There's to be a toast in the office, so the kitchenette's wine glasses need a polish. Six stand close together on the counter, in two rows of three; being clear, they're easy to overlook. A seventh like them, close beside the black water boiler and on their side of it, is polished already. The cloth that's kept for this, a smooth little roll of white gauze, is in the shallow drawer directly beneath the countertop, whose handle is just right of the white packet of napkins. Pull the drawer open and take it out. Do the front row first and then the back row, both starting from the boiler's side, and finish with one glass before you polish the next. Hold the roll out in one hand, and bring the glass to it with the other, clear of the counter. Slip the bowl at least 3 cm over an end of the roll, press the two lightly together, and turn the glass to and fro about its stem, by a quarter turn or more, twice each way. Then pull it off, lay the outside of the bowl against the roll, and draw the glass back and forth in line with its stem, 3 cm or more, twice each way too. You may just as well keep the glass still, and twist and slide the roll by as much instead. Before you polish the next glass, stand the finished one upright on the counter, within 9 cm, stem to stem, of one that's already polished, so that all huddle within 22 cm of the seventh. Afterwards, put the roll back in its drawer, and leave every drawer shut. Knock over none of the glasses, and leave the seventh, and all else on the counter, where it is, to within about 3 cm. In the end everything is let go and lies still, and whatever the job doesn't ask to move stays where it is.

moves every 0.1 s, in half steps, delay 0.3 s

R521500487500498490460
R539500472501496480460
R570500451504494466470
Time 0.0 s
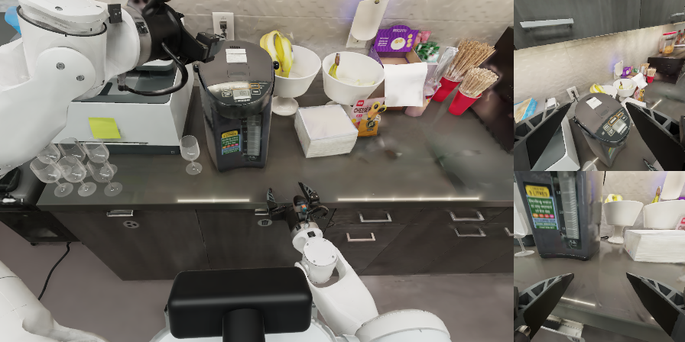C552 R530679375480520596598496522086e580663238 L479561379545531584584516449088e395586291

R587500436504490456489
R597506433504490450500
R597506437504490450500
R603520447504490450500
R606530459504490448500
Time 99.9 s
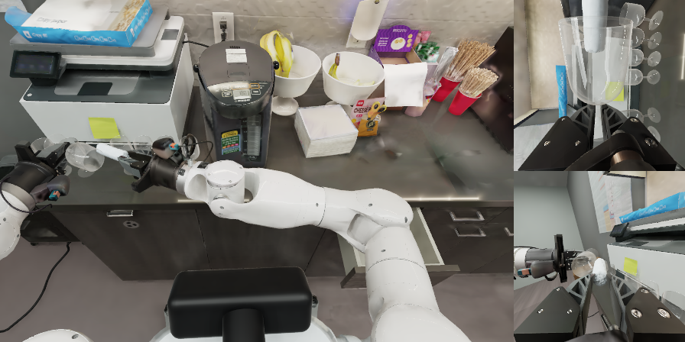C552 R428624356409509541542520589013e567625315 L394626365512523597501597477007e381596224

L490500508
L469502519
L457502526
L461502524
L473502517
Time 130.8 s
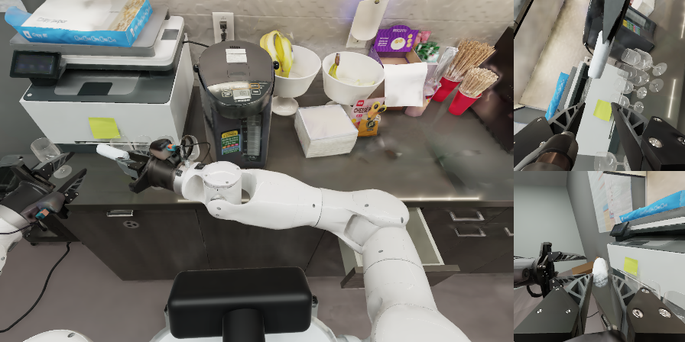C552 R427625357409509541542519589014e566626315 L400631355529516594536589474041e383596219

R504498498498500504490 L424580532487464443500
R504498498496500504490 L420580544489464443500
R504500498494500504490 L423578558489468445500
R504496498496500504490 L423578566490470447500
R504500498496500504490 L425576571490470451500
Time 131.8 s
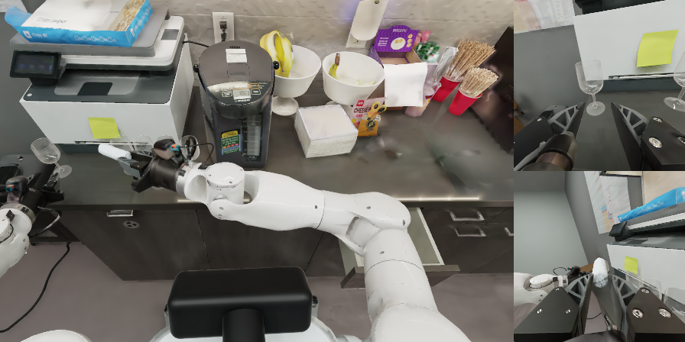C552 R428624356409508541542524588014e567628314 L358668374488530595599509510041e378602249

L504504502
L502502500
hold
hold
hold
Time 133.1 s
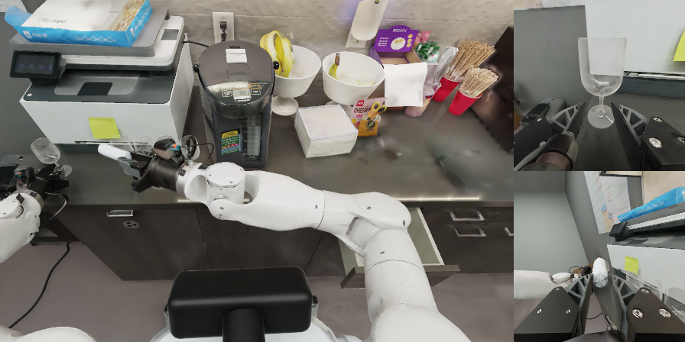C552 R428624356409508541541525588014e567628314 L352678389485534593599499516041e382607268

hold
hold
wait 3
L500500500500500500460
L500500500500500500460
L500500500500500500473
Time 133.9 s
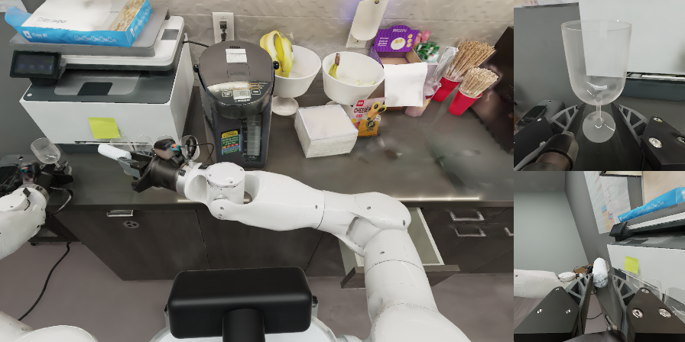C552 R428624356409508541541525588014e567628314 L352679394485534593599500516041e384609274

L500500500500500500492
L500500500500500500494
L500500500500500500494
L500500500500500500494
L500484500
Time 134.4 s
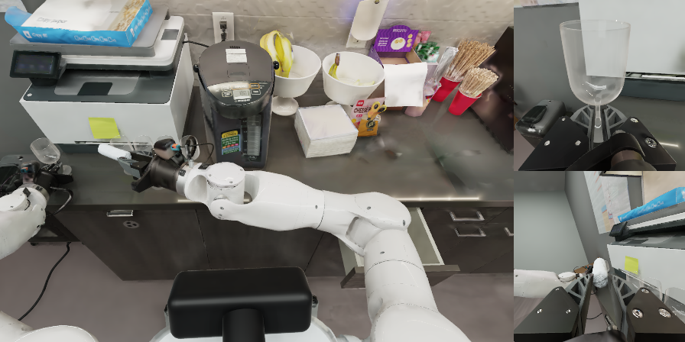C552 R428624356409508541541525588014e567628314 L352679394485534593599500516007e384609274

L500466498500502502494
L498416492501506512494
L495378484503508520494
L509368478504514536494
L525376473504520548494
L545404472505526554494
L549424472505526558494
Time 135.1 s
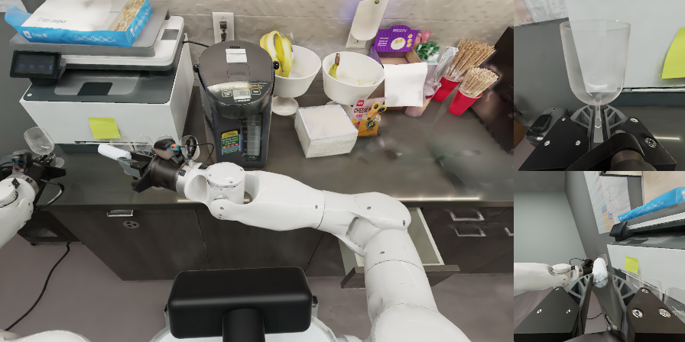C552 R428624356409508541541525588014e567628314 L353664391487534593599513509007e381603265

L555448473501526560494
L557448475503526560494
L559454475503526560494
L559454475503528560494
L559454473503528560494
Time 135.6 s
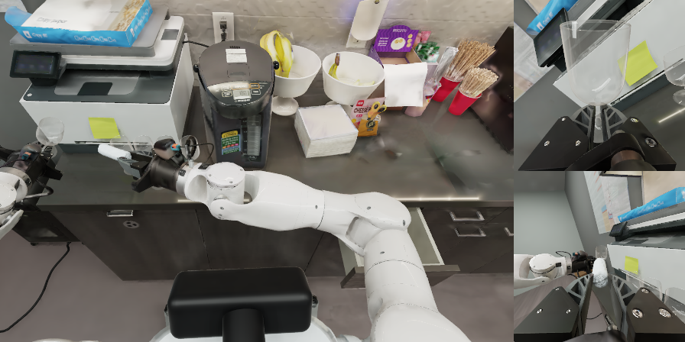C552 R428624356409508541541525588014e567628314 L366645385494528596577563487007e378600248

L557454473503526560494
L559452473501526558494
L561450473501526558494
L545456480502518540494
L533464486503510520494
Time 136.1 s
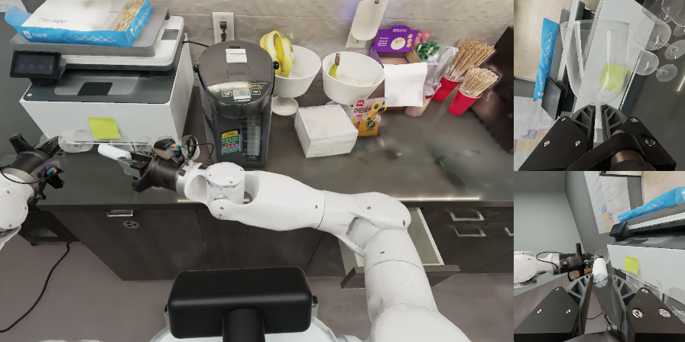C552 R428624356409508541541525588014e567628314 L380636379502526596530592474007e378601239

L516478491502504508494
L506488496
L498494500
L500494500
L500496500
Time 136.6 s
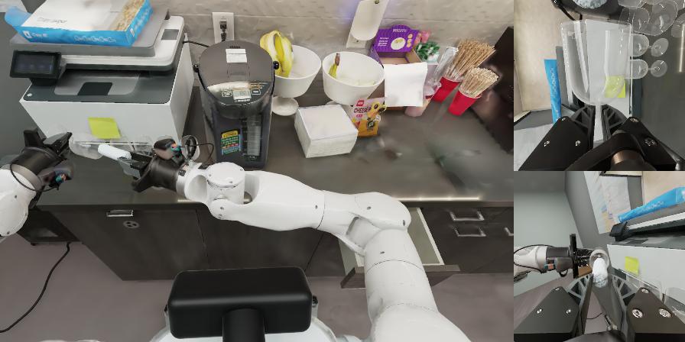C552 R428624356409508541541525588014e567628314 L391628375508528596497596472007e379601234

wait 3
R500498500518498493490 L508496494
R500498500537496484490 L517494489
R500502498563494471490 L531494483
R500504498582494462490 L541496478
R500506498588492458490 L543494472
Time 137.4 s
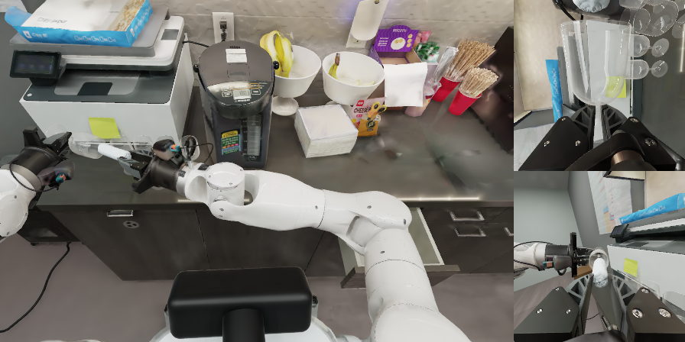C552 R428624356409507541541520589014e567627314 L391628374508527596497596473007e379601233

R500504498588492458490 L538496468
R500506500566494469490 L523496473
R500504500541496480490 L511500478
R500504500480502507490 L503500488
R500502502426508531490 L500504496
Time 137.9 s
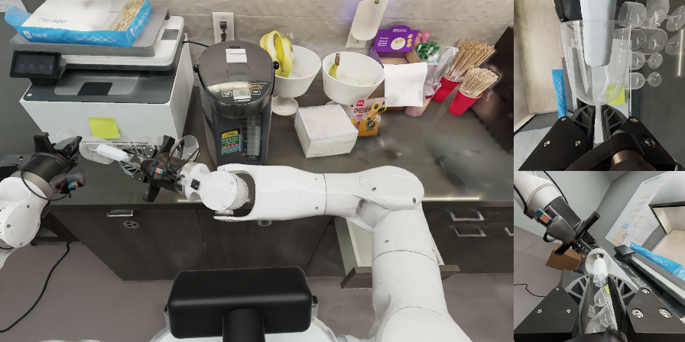C552 R428624356409507540529440575014e568612318 L401625368508527596497596473007e380602228

R500500502402510543490
R502498504394510549490
R502496506391512551490
R502498506392512549490
R502498506394512547490
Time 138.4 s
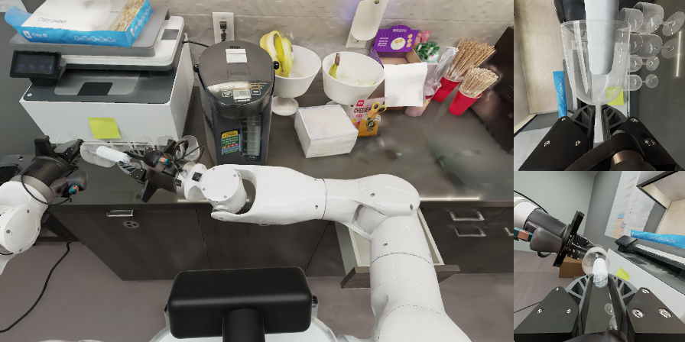C552 R428624355409509540538485591014e567619317 L402625366508527596497596473007e381602226

R502500508392512549490
R502500506398512545490
R504502506406510542490
R504502506488502505490 L500500500
R504504506565496471490
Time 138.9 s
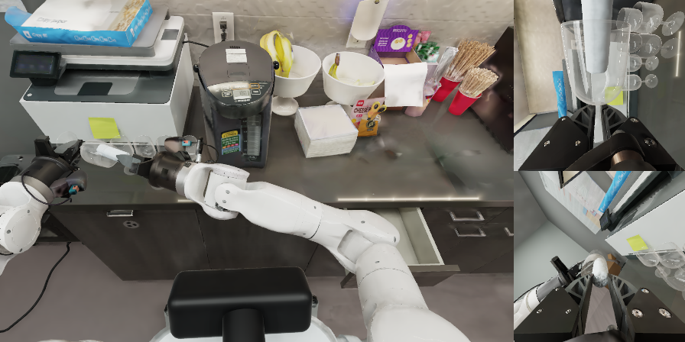C552 R427624355409508540529581551014e564638309 L402625366508527596497596473007e381602226

R502502504598492455490 L500500498
R500504500606490451490
R498502500611490449490
R498504500609492449490
R500504498609490449490
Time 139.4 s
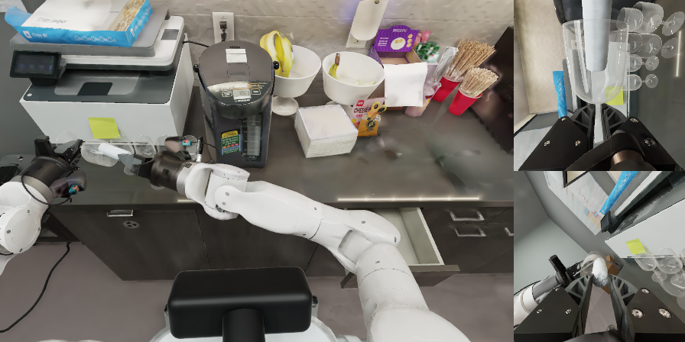C552 R428624356409507541534570562014e564638309 L402625366508527596497596473007e381602226

R500506498609490449490
R500506500600492453490
R500506498594492456490
R500506498512498493490
R500506500435504527490
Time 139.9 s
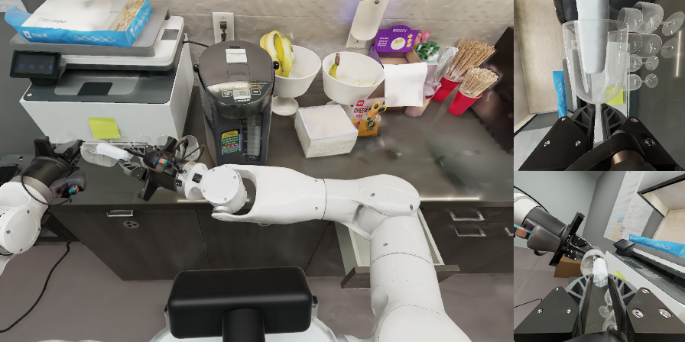C552 R428623356409507541535458584014e568617317 L402625366508527596497596473007e381602226

R500500500402508543490
R500496504394510547490
R500494504392512549490
R502496504394512549490
R502496504394512549490
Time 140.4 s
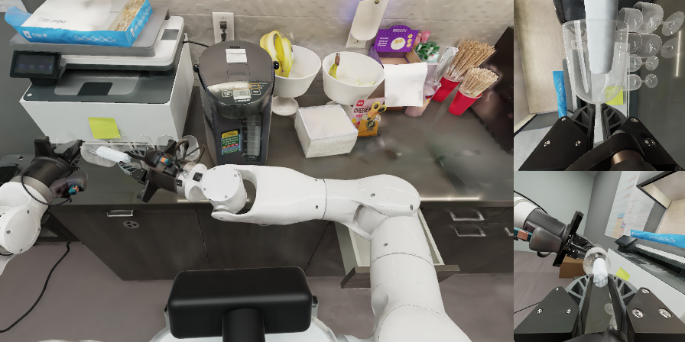C552 R428625355409509540538485591014e568619317 L402625366508527596497596473007e381602226

R502498504392512549490
R500498504398510545490 L500498500
R502500506406510544490
R502500506488504507490
R502504504565496471490
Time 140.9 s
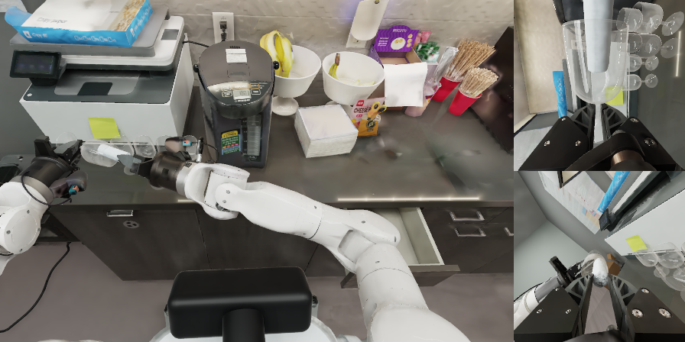C552 R428624355409509540530581551014e564638309 L402625366508527596497596473007e381602226

R500500502598492455490
R500502500606490451490
R500504498609490449490 L500500498
R500504498609490449490
R498504498609490449490
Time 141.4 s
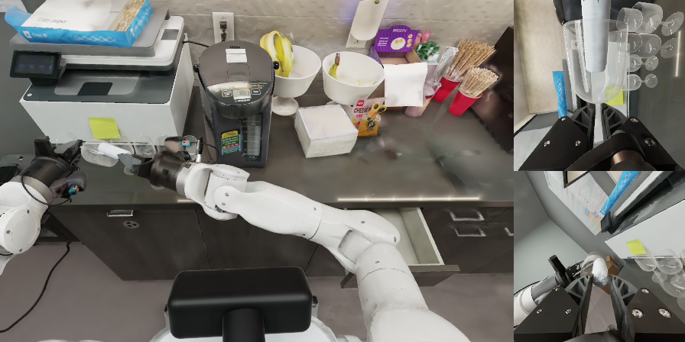C552 R428624356409507541534570563014e564638309 L402625366508527596497596473007e381602226

R500506500609490449490
R500506500600492453490
R502506500594492456490
R500506498553496474490
R500506500512500493490
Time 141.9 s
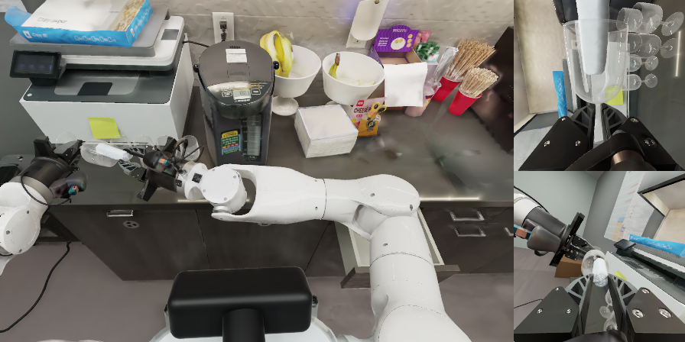C552 R428623356409507540534458584014e568616318 L402625365508527596497596473007e381602225

hold
hold
hold
R500500500480502509490 L495504514500508498494
R498500500457504518490 L493506526500514494494
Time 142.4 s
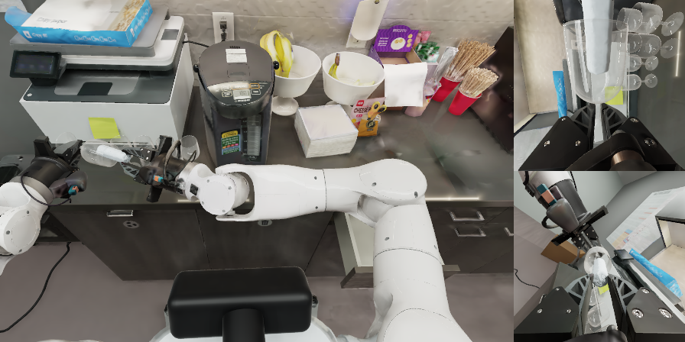C552 R428624356409508541524430567014e567608319 L402625365508527596497596473007e381602226

R500498500430506531490 L466508534500508496494
R500496502410508542490 L450510536
R502496502414508542490 L443506521
R502496504422508536490 L446504507
R500496504443506525490 L457496482
R500494504463504518490 L466488460
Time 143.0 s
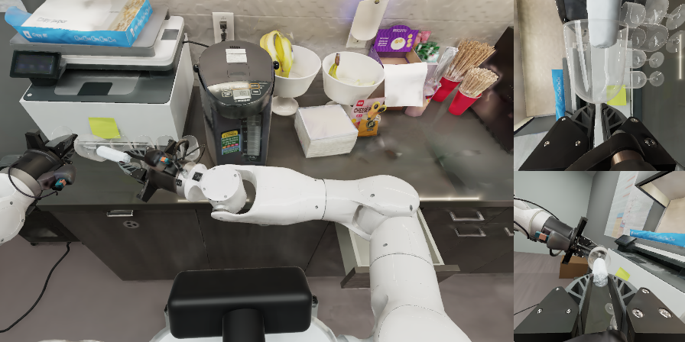C552 R428625356409509540538484591014e568619317 L395626371515526595497596474007e380602230

R502496504484502509490 L498486454
L528488455
L531498485
L513506515
L511506515
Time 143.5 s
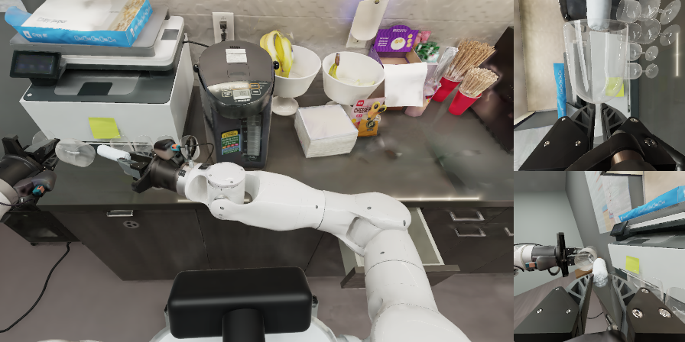C552 R428624356409508540541525588014e567628314 L390624365515527595497596473007e381602224

L516504503
L531500487
L545498478
L539498480
L527498485
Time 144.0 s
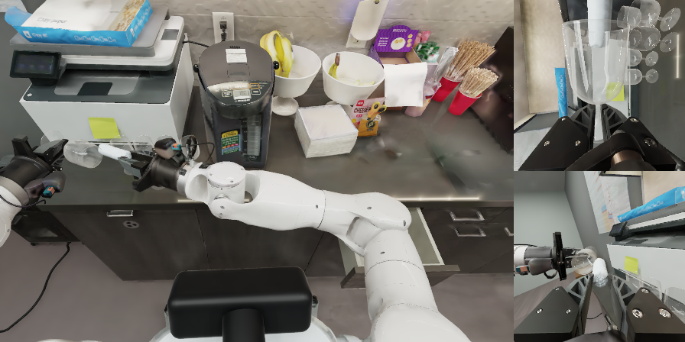C552 R428624356409508541541525588014e567628314 L395624365514526595498596474007e382602223

L504500498
L488502507
L467504518
L457504526
L461504522
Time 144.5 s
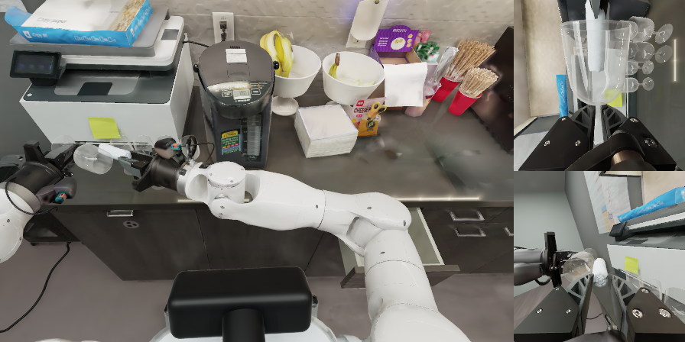C552 R428624356409508540541525588014e567628314 L401624362515527595498596473007e383602221

L473504517
L496502504
L514500495
L533498486
L543496478
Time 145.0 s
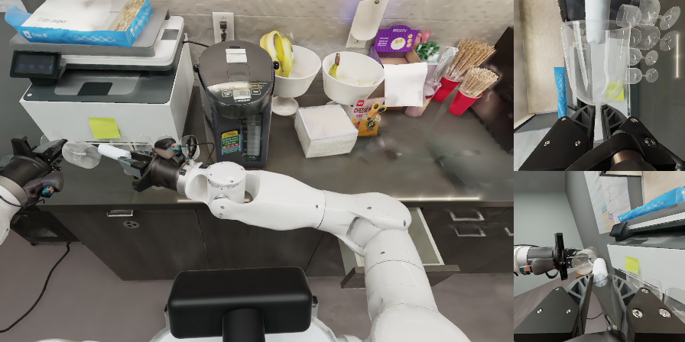C552 R428624356409508540541525588014e567628314 L393625366515527595497596474007e382602224

L539494480
L529496485
L504498498
L488502507
L467504518
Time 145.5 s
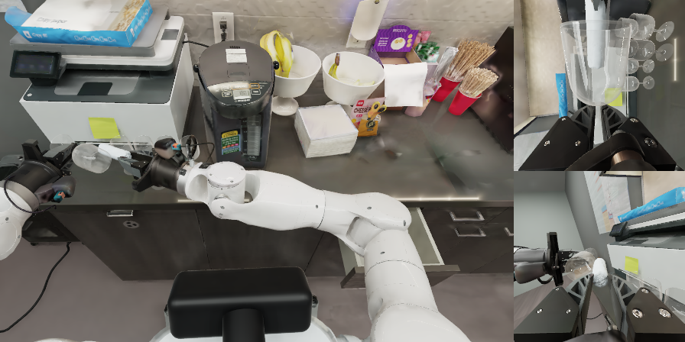C552 R428624356409508540541525588014e567628314 L401624362515527595498596473007e382602222

L457506526
L463506522
L473504517
L482500495
L483494477
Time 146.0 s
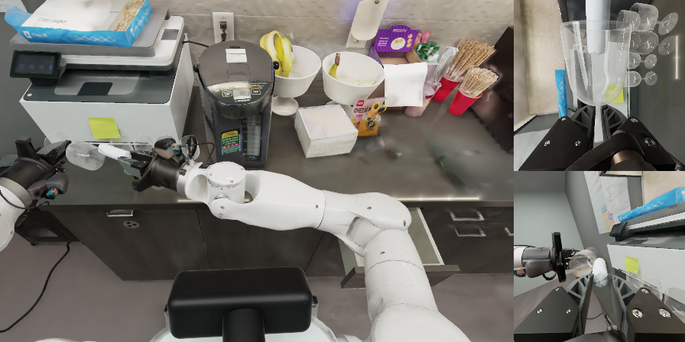C552 R428624356409508540541525588014e567628314 L395624365515526595497596474007e382602223

L487494479
L492498492
hold
hold
hold
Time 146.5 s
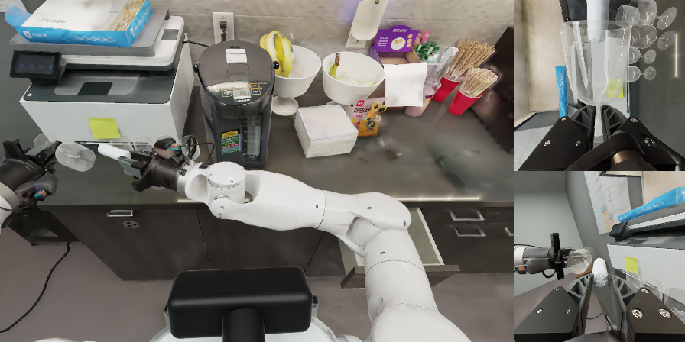C552 R428624356409508540541525588014e567628314 L391624363514527595497596474007e382602221

L482500489497496488494
L465500478493492476494
L480532489488486459494
L510562502481482443494
L537586512475484437494
L545588514477486439494
L549590514479484439494
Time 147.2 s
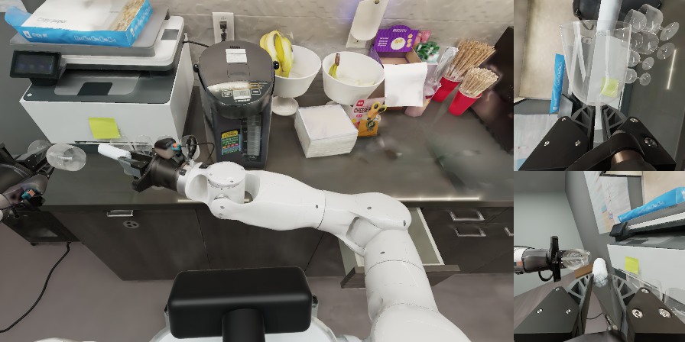C552 R428624356409508540541525588014e567628314 L388628361514529594523592468007e383602220

L545594514479482437494
L549596514483478437494
L551596512487474439494
L560598511489472439494
L564598509491472441494
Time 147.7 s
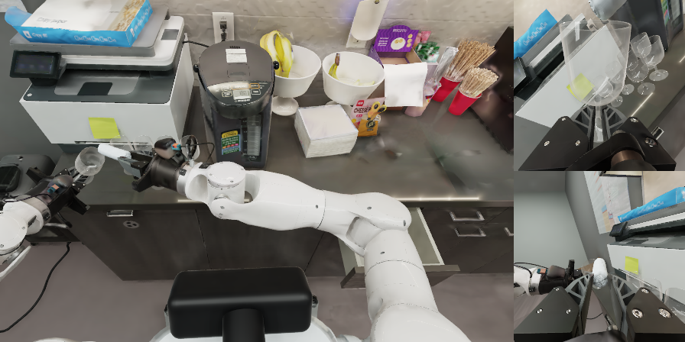C552 R428624356409508540541525588014e567628314 L398649364519536591575555463007e380602230

L563590527490476449494
L556582545490480457494
L543550568495490478494
L530530576
L515518559
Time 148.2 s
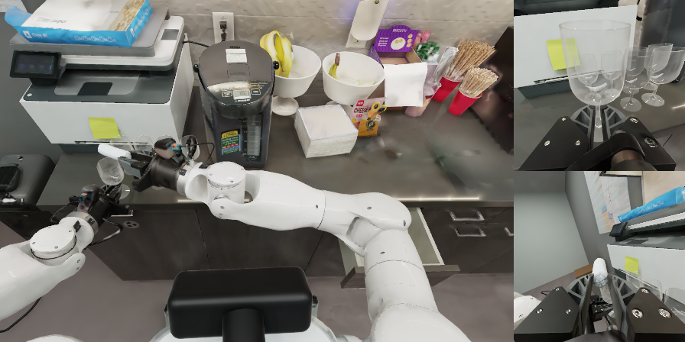C552 R428624356409508540541525588014e567628314 L410671369512534593599505486007e378602249

L510518537
L505522514
L504516506
L502508502
hold
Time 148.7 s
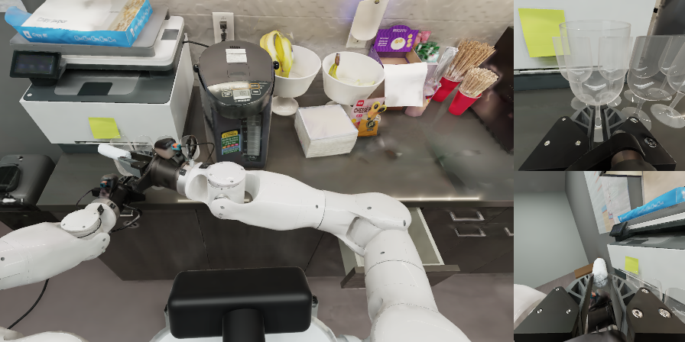C552 R428624356409508540541525588014e567628314 L415678382511535593599499488007e381603268

hold
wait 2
L502502500500500500538
L500502498500500500538
L496490468500500500529
L491476438500500500510
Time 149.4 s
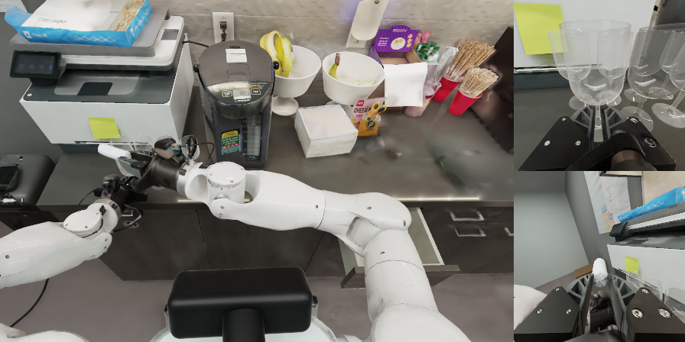C552 R428624356409508540541525588014e567628314 L415679383512534593599500488007e382603269

R518502499500502498490 L486470419
R536504498498504498490 L482466417
R576510496496506496490 L482468419
R607512491496506494490 L482468421
R625512492496508492490 L487476441
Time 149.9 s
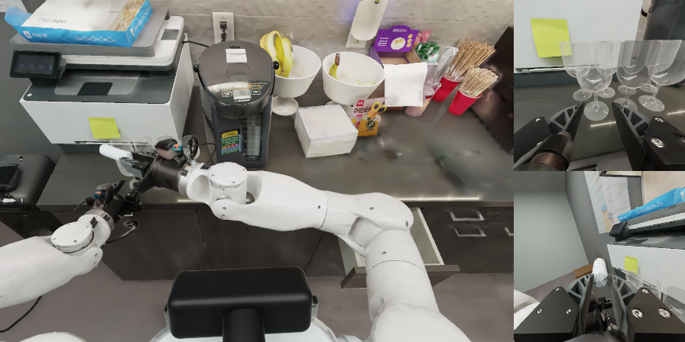C552 R429624356409508540541525588014e568628314 L415676373513535593599500487044e379602259

R627510488494508494490 L490482463
R629510488494506494490 L497490484
R627512488496506492490 L498496494
R629516490496508492490
R629520488494510492490
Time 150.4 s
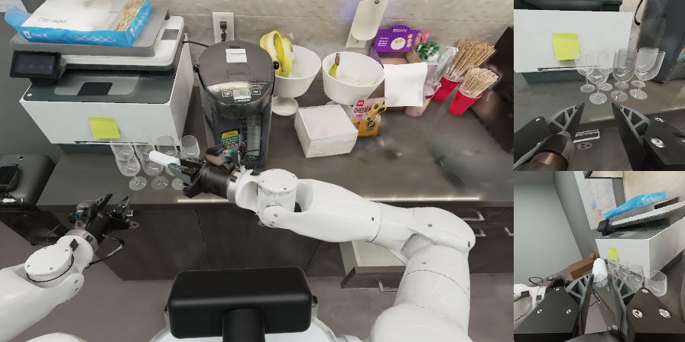C552 R456628355412515546548526584014e591625303 L412670357512535593599500487044e379601237

R629522490492510490490
R627522492494510490490
R628528494494512490490
R626532494492512490490
R626536494493512488490
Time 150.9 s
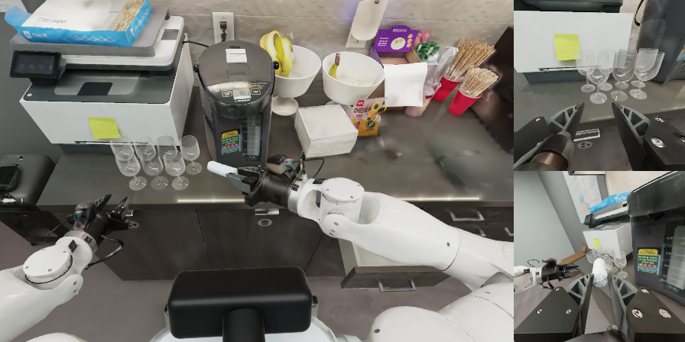C552 R493634352418526551557526578014e615612277 L412670356512535593599499488044e379601236

R626538496493512488490
R628542498491514486490
R630544500491516486490
R628546498491514488490
R630546498491514488490
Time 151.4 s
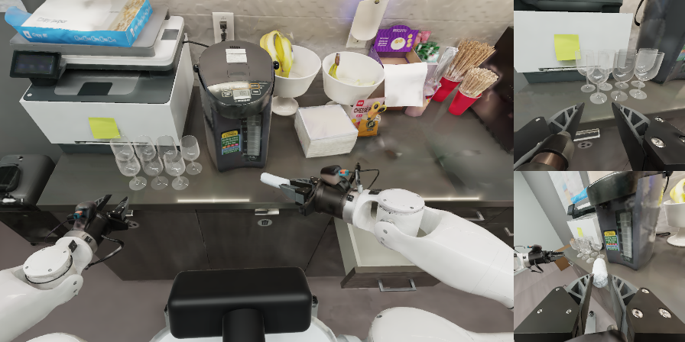C552 R525642350426537557567525570014e622598252 L412669356512535593599499488044e379601236

R632546500491516486490
R632544500493514486490
R630544498493514486490
R634544498491516486490
R630548498491516486490
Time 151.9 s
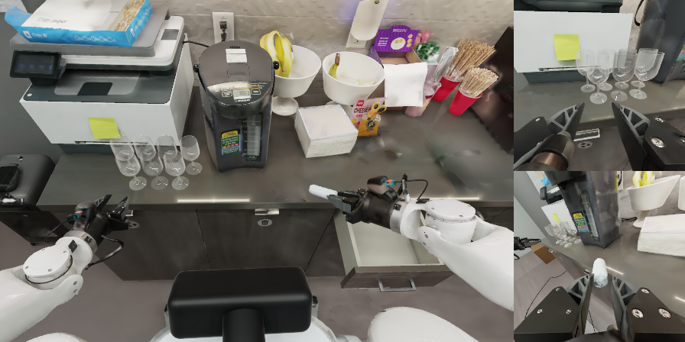C552 R557653349438550561577521560014e621588239 L412669356512535593599499488044e379601236

R630552498491516486490
R620568500489516483490
R612582503487518481490
R590602508487520481490
R576612512485522479490
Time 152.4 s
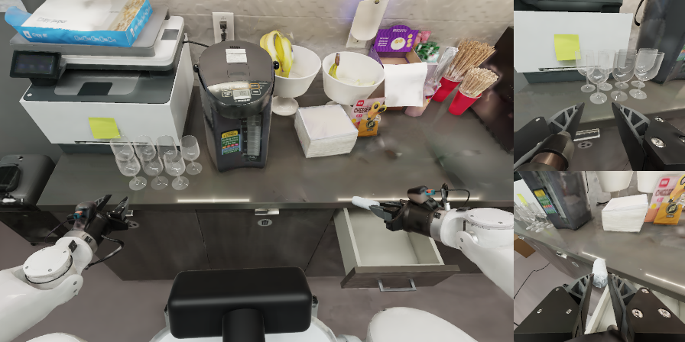C552 R589666348454562563586515548014e620586237 L412669356512535593599499488044e379601236

R555620513485520479490
R549620514487520479490
R529608513491514488490
R513592515494508494490
R507576518496504496490
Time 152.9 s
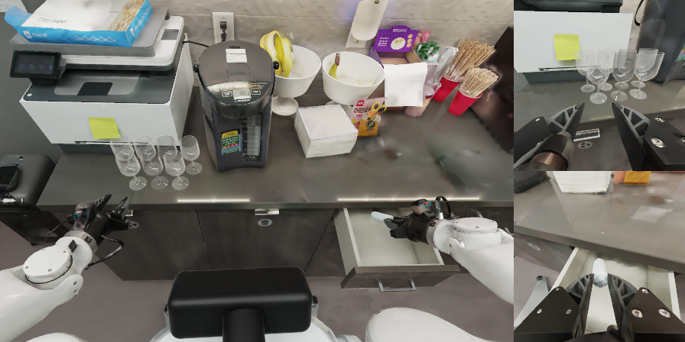C552 R608689351475574562594505533014e622592246 L412669356512535593599499488044e379601236

R503568516
R506544510
R506528500
R508510500
R504504500
